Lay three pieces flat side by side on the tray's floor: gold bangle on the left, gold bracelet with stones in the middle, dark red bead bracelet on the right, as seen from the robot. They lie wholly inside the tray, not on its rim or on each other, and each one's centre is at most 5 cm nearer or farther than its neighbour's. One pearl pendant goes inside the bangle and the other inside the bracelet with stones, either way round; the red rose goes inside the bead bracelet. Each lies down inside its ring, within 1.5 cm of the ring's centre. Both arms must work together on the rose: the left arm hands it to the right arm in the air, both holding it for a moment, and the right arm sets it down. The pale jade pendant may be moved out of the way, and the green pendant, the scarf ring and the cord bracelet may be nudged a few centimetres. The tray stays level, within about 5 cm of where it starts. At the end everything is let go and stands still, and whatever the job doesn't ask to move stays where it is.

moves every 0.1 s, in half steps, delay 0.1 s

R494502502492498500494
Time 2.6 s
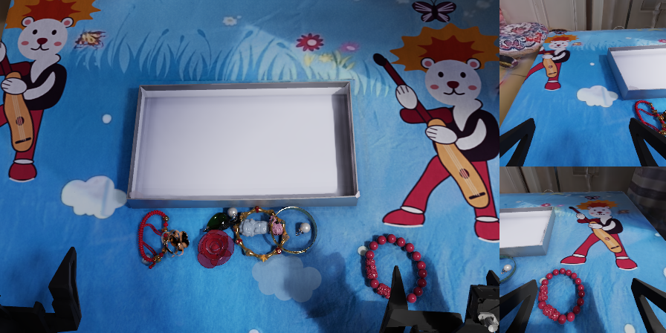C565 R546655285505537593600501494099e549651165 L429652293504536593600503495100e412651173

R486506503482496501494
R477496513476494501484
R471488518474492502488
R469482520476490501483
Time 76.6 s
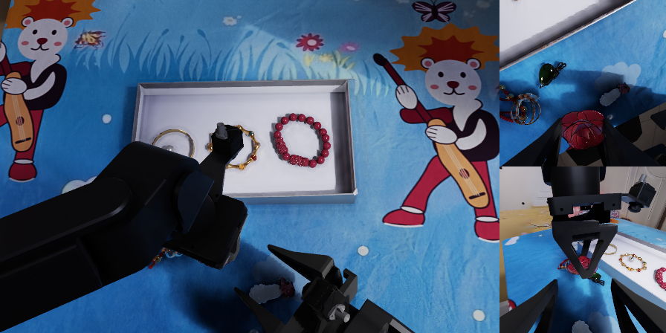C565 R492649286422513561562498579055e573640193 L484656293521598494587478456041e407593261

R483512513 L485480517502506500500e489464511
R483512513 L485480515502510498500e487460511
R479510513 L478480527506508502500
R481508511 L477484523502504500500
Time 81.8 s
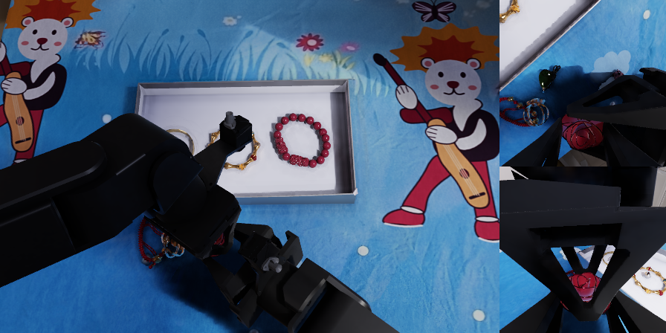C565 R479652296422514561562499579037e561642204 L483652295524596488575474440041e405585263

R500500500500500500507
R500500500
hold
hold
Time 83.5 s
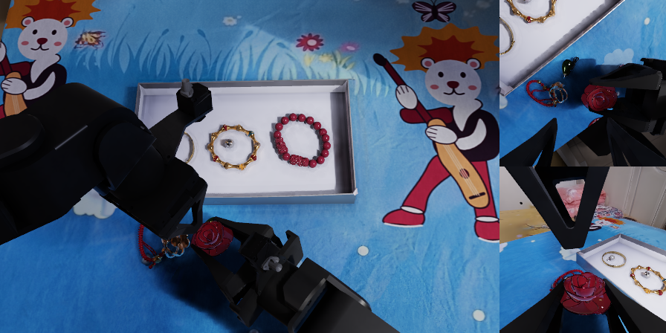C565 R479652297422514561562499579037e561642204 L472641298524597494578478442052e396577261

R507500510498506498500 L436512476512498505500
R513500519496510494500 L440514475514498503500
R511496521496510496500 L440516473512500503500
R514490529496516496500 L436524468510498505500
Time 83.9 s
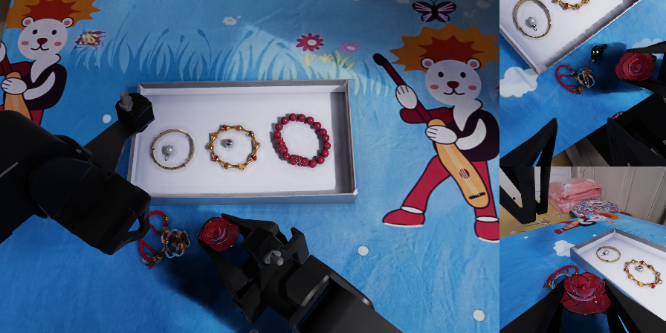C565 R482653299426519565566499575037e561642205 L456642296520598508581489442052e383574254

R516490535494520494500 L436524470512498505500
R512486533494518494500 L442522467510498503500
R517484543494520494500 L444522471510498503500
R523482553492526492500 L448522471508498504500
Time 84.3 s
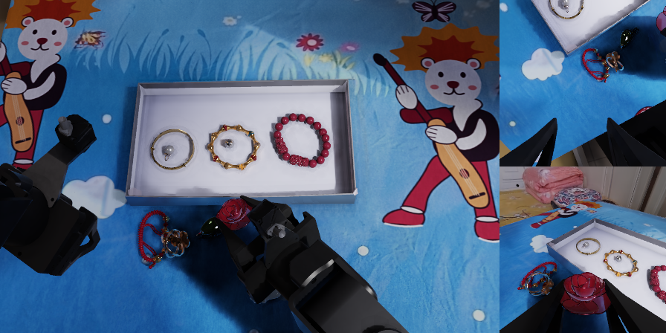C565 R487655307439529574577499564037e558642206 L443644295516597520583498445052e373574247

R527486556490528493500 L470518474e474516473
R525492553488528495500 L495512480e489518487
R529500552484528493500 L513506487
R527498554484528495500 L514500493
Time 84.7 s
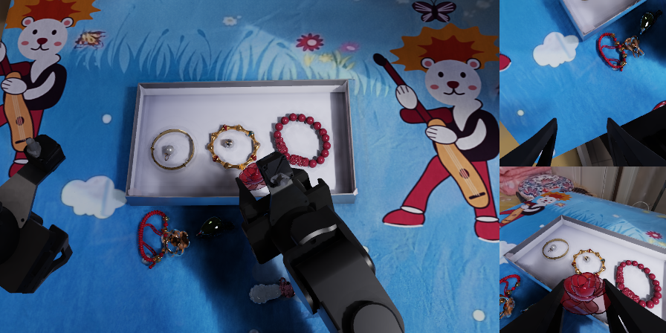C565 R495654318459541581589499546037e552641212 L437646292513597522585500447052e369575243

R529496556486530495500 L512502491
R527498554484528497500 L512504491
R525504553482528497500 L508504492
R529504554484528497500 L504504496
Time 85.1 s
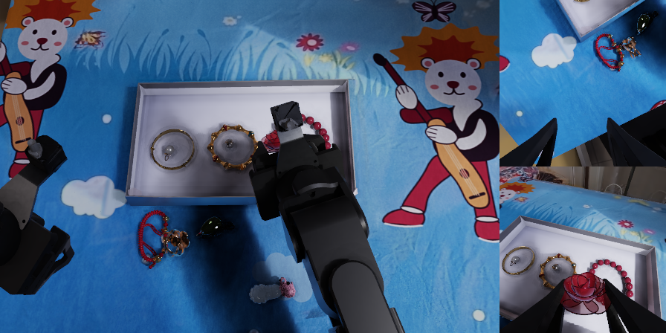C565 R503654330480552583597498525037e546638220 L438646291514597522584500446052e369575243

R512502531490516501500
R512510525490514499500
R518518527488516499500
R514514531488516501500
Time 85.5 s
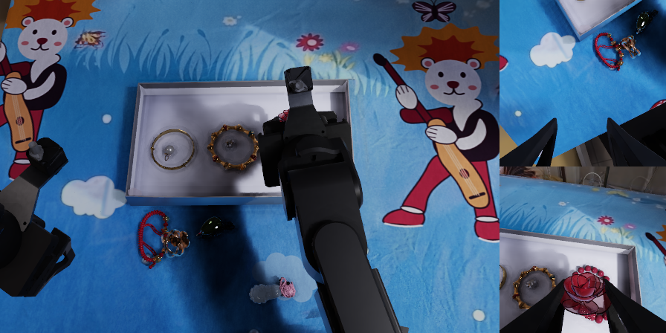C565 R507655337491559580599499512037e542635226 L438647291514597521584500446052e369576243

R505504522492510500500
R496516508496504502500
R498526502496504502500e502492508
R498526500e505492510
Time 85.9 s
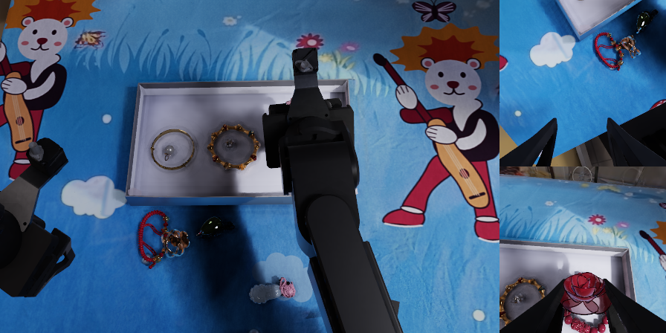C565 R509657340495562579600501505037e540632230 L438647291514597521584500446052e369576243

R498518502
R508514504500502498500
R510518503
R506518504498502498500
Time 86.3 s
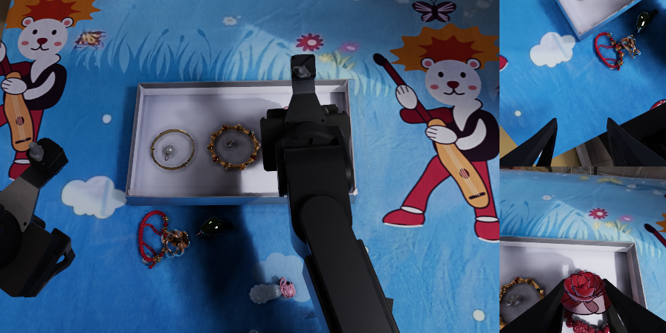C565 R508660340496562578600500506037e540631231 L438647291514597521584500446052e369576243

R506512502
R502504500
Re508496504
Re508496504
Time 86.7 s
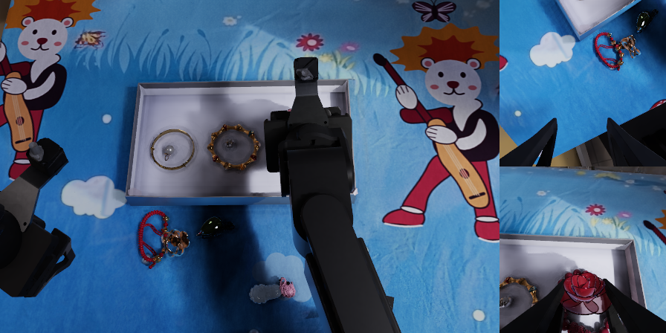C565 R509662340496563578600501504037e540631232 L438647291514597521584500446052e369576243

hold
R512498503
R510500501
R510500501
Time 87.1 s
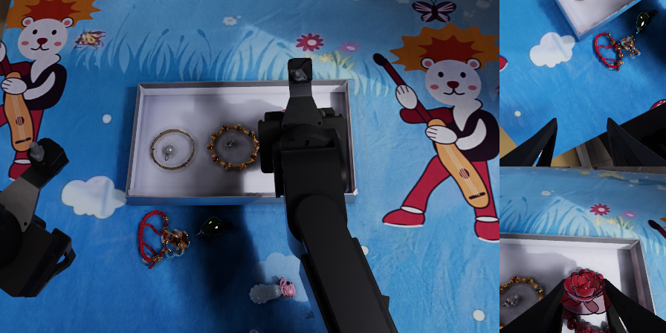C565 R508662340496563578600500505037e540630232 L438647291514597521584500446052e369576243

R508502500
R504500500
hold
hold
